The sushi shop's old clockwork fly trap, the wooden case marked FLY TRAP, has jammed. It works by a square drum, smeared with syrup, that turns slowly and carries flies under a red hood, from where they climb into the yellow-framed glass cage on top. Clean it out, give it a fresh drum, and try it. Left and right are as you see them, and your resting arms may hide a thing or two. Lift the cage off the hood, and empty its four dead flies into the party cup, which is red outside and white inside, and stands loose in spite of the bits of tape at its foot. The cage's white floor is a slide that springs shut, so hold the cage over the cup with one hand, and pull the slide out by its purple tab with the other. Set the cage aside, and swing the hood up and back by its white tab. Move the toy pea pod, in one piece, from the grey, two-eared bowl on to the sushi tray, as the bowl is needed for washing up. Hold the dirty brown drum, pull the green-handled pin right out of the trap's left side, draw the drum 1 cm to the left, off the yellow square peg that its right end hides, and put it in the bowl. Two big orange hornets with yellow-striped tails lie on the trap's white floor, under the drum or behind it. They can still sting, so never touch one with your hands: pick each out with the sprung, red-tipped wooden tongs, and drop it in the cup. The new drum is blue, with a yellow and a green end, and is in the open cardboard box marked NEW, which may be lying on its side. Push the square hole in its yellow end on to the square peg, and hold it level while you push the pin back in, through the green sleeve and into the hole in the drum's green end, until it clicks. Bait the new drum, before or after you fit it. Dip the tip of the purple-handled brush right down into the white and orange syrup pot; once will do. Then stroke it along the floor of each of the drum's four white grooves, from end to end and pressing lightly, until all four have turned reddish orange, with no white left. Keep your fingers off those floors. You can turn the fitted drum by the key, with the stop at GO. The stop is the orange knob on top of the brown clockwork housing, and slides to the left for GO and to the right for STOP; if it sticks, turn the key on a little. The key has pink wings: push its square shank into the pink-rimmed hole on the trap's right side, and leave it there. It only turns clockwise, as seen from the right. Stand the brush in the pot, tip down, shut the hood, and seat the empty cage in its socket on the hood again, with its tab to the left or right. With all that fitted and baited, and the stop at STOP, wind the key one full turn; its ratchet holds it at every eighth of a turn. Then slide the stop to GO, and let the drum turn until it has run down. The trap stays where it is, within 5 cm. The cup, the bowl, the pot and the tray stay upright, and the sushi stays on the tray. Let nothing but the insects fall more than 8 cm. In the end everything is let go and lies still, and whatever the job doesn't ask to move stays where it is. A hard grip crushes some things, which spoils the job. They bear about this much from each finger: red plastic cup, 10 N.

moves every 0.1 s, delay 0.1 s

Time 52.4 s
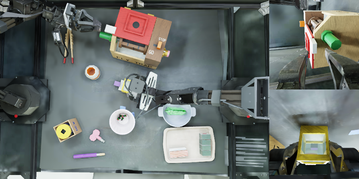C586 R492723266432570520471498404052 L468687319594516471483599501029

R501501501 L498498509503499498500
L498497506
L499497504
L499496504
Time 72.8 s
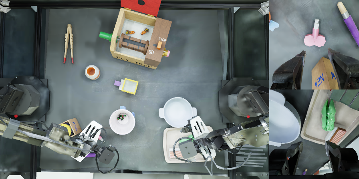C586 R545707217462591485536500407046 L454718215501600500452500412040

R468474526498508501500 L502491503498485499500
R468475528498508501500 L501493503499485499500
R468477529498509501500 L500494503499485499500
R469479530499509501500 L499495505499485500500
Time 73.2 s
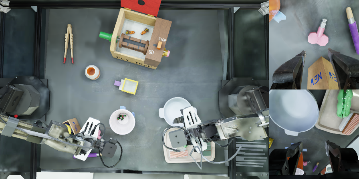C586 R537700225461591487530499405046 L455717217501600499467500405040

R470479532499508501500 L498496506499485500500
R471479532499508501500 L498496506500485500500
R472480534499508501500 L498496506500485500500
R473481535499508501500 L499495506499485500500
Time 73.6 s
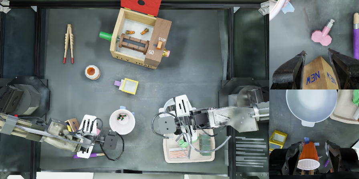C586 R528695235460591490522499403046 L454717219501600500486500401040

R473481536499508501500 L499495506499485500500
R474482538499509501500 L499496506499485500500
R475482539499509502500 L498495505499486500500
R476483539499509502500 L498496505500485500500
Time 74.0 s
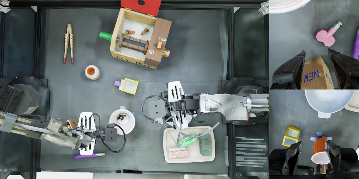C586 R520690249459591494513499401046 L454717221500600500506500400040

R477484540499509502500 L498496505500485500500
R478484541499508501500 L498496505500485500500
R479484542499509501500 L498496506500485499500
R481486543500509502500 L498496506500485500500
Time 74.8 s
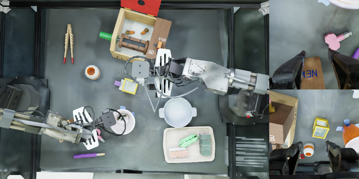C586 R509685274459591501496499400046 L453716225499600500540501409040

R486491546500511502500 L498497505500485500500
R488494547500511502500 L498497506500485500500
R490496548500511502500 L497497507500485500500
R491497547500512503500 L498497507500486500500
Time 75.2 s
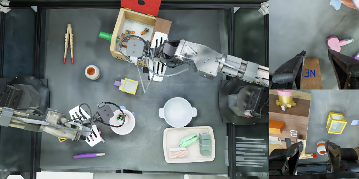C586 R505686288460592505485499401046 L453716227498600500557501418040

R494500544500512503500 L497497507500483500500
R497503543501512503500 L497497508500480500500
R498499530501508503500 L497497509501478500500
R498495518501505503500 L497497509501478500500
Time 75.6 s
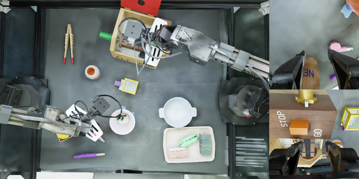C586 R505690302461592510473499404046 L452716230498600501577502436040

R497491509500503503500 L497497509501478501500
R497490506500502502500 L497497509500478500500
R497490505500502503500 L497498510500478500500
R497490505501502503500 L497497510500478500500
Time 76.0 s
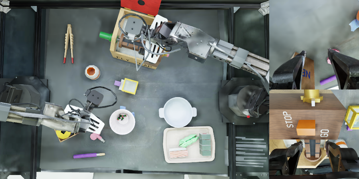C586 R504690303461591511472499404046 L451716234497600501592503460040

R498492505 L497497509501478501500
R500493504 L496498509501478501500
R500494503 L496498509501478501500
R500495501 L497498509501478500500
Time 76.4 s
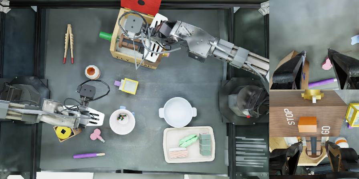C586 R504689304460591511471499404046 L451716236496600501599504483040

R500495501 L496498510501478500500
R500497500 L497498510501479500500
L496498510501479501500
L496498510501478501500
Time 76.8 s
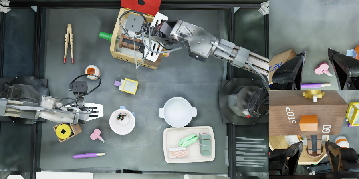C586 R504688304459590512470499404046 L451716240496600502599504514040

L496498510501478501500
L496498509501478501500
L496499509501478501500
L496499509501478501500
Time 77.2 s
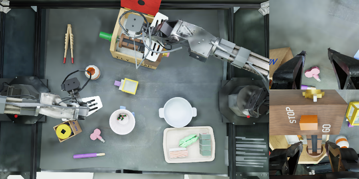C586 R504687304459590512470499404046 L450716243495600502592504538040

L496498509501478501500
L495498509501478501500
L495498509501478501500
L495499509501478501500
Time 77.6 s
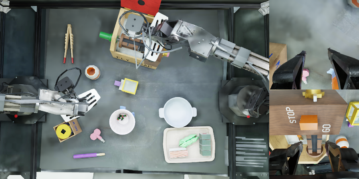C586 R504687304459590512470499404046 L449715247494600502576503565040

L496499509501478501500
L496499509502478501500
L495499509502478501500
L495499509501478501500
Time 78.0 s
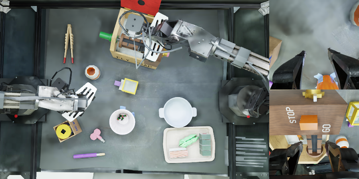C586 R504687304459590512470499404046 L449715250493600502555502584040

L496501508501479501500
L495503508501480501500
L496512504501487501500
L497518501500494501500
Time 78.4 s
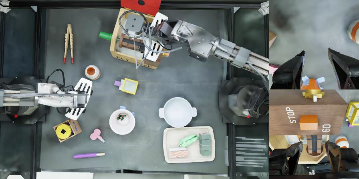C586 R504687304459590512470499404046 L448716253493600502535500594040

L497521500
L497514500
L497512499
L497512499
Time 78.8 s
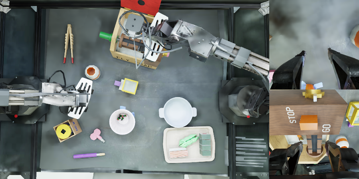C586 R504687304459590512470499404046 L448721254493600502532500595040

L497512499
L497511499
L497511499
L497511499
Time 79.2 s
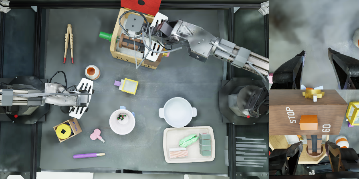C586 R504687304459590512470499404046 L448725253493600502533500595040

L496510499
L496507499
L497504499
L497503499
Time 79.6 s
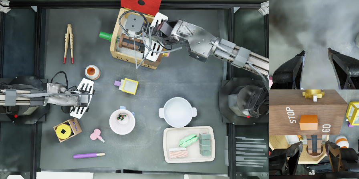C586 R504687304459590512470499405046 L448727253493600502533500595040

L497502499
L497502499
L497502499
L497502499
L498501499
hold
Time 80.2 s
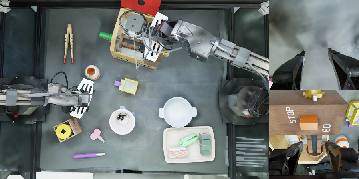C586 R504687304459590512470499405046 L448727253492600502532500595040

hold
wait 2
L500487499500501499524
L499474499499503498524
L502457499498509496514
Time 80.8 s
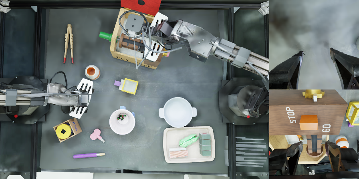C586 R504687304459590512470499405046 L446726253491600502532501595056

L506446499497513495500
L514453488497515495500
L521465478498515495500
L523476473498514495500
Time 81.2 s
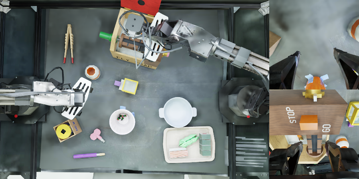C586 R504687304459590512470499405046 L448712251494600500545503589063

L517484481499532496500
L510491492499548497500
L506495499499557498500
L505496500499559498500
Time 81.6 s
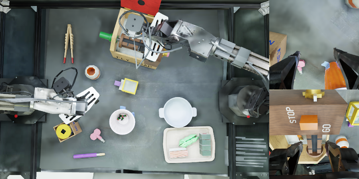C586 R504687304459590512470499405046 L451708245496600499585504552063

L506496501499559498500
L506496501499559497500
L506496502499558497500
L506496501499558497500
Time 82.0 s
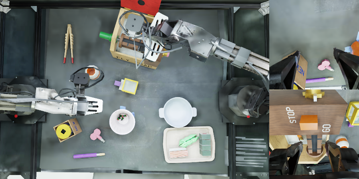C586 R504687304459590512470499405046 L451708245495600499597505478063

L507496502499558497500
L508495502499559497500
L508495502499559497500
L507495501499558497500
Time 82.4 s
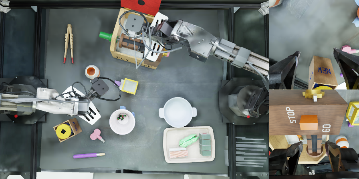C586 R504687304459590512470499405046 L450708245494600499555503417063

L507495500499558497500
L507495500499559497500
L515496486499543496500
L522496473499527495500
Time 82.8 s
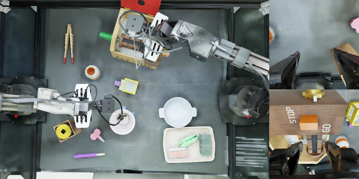C586 R504687304459590512470499405046 L450708245494600500497499400063

L526496465499518495500
L522500461498517494500
L517505460498517494500
L513505465498515494500
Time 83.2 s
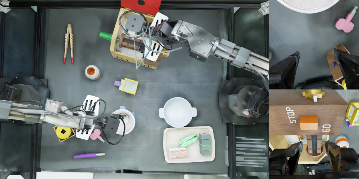C586 R504688304459590512470499405046 L456711233496600500470498405063

L509507467498514494500
L505508470498514494500
L503509474499513495500
L501507480499510497500
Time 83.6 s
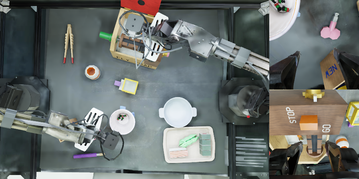C586 R504688304459590512470499405046 L457714223500600498455499411063

L501506484499509497500
L502505486499508497500
L502504487499508496500
L501503488499507497500
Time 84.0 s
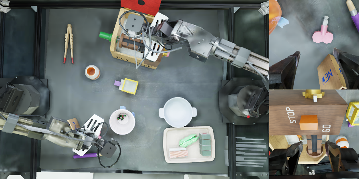C586 R504688304459590512470499405046 L456717219501600498447499415063

L502502490499506497500
L502501491499506497500
L502501490499506497500
L502502491499506497500
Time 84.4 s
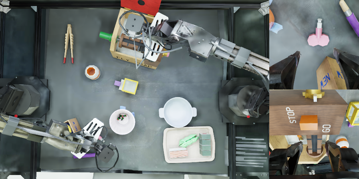C586 R504688304459590512470499405046 L455719216503600497442499418063

L503500494499504498500
L503498496499502498500
L503498498
L504497497
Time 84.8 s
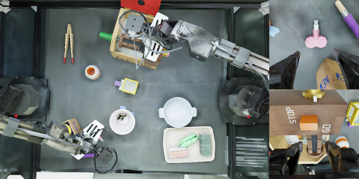C586 R504688304459590512470499405046 L455719215503600497440499420063

L504497497
L504497497
L503497498
L502497498
L502498499
L502498499
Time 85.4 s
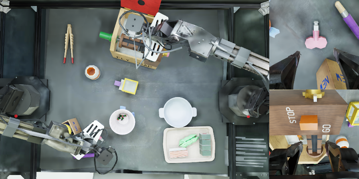C586 R504688304459590512470499405046 L455719215504600497440500420063

L502498499
L502498499
L502498499
L502498499
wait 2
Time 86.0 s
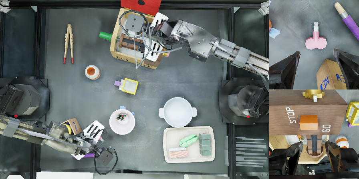C586 R504688304459590512470499405046 L456719215504600497440500420063

hold
L500502500
L500505500
L500507500
L498510501
L497512501501501502500
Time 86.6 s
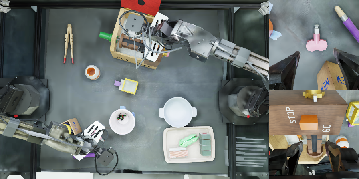C586 R504688304459590512470499405046 L457719214506600496440500420063

L495514502502501502500
L495515502501501502500
L494516502501501503500
L494515503501501503500
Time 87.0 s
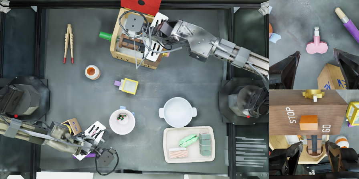C586 R504688304459590512470499405046 L458721214507600495439501421063

L494515503501500503500
L494516503502500503500
L494515503502500502500
L494515503
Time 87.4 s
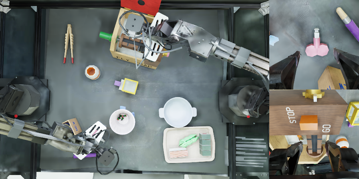C586 R504688304459590512470499405046 L458724214507600495438500421063

L494515503
L495514503
L494515503501500503500
L493516503501500503500
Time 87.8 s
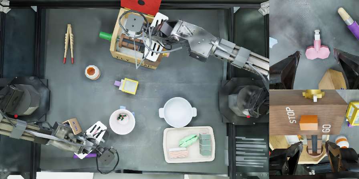C586 R504688304459590512470499405046 L458726213507600495438501422063

L493515503501500503500
L494515504501500503500
L493516504502500503500
L493515504502500503500
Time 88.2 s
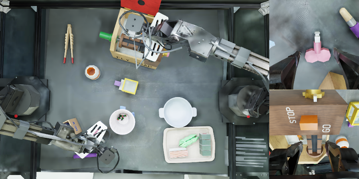C586 R504688304459590512470499405046 L458729213507600495438500422063

L493512504
L494509504
L494508504
L494508504
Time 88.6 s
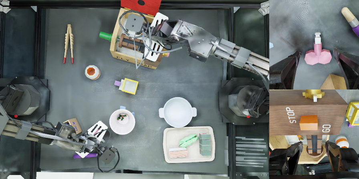C586 R504688304459590512470499405046 L458730213506600495438500422063

L494508503
L500500500500500500500
L500500500
L499500501
L499499500
L499498500
L499498501
L497498503
L494497505
L495497504
L495499503
L497499503
L497500502
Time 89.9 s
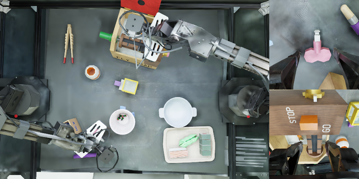C586 R504688304459590512470499405046 L457730214507600495438500422063

L498499502
L498499503
L498499502
L499500502
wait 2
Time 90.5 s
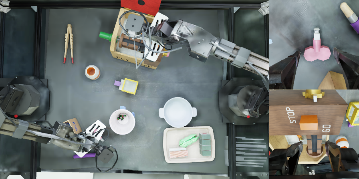C586 R504688304459590512470499405046 L456729214506600495438500422063

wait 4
L500501499500500500476
L500502499500500500476
L500502500500500500486
L500502500500500500488
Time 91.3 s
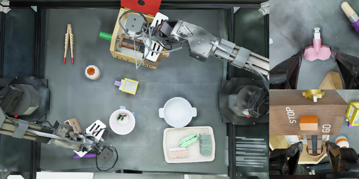C586 R504688304459590512470499405046 L456730214506600495438500422053

L500501499500500500488
L499502499500500500488
L499502500
hold
L500492499
L500483500
L500472500
L504465498
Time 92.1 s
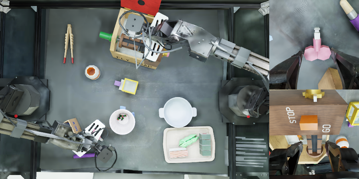C586 R504688304459590512470499405046 L455727215505600496438500422053

L504465498
L504465498
L504476498
L504486498
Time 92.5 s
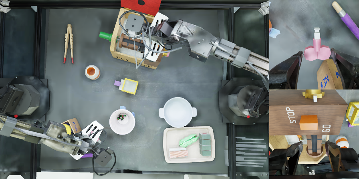C586 R504688304459590512470499405046 L455717215505600496438500422053

L505493498
L505494498
L505495498
L504495498
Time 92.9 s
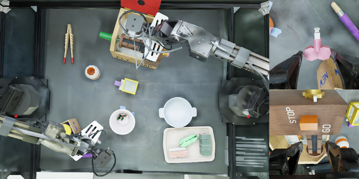C586 R504688304459590512470499405046 L455716215505600496438500422053

L503496498
L502497499
hold
hold
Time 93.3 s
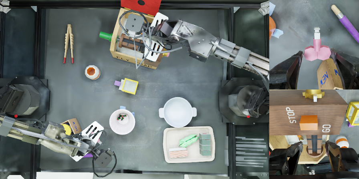C586 R504688304459590512470499405046 L456715214506600496438500422053

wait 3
L500498512501499503490
L502496524502497505490
L502494537502493506490
L502494542502490506490
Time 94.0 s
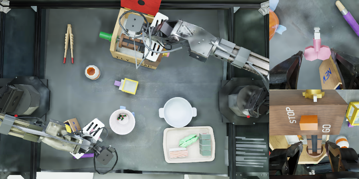C586 R504688304459590512470499405046 L457714219503600497440500420053

L501494539501490505490
L496497538502488505490
L492500539502487505490
L490502536502487505490
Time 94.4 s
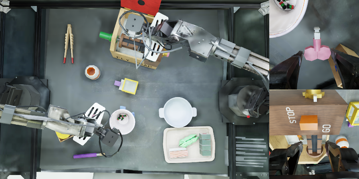C586 R504688304459590512470499405046 L457711234498600499453498412053

L484506538502485506490
L479509537503484507490
L479509532503486506490
L479510531504485506490
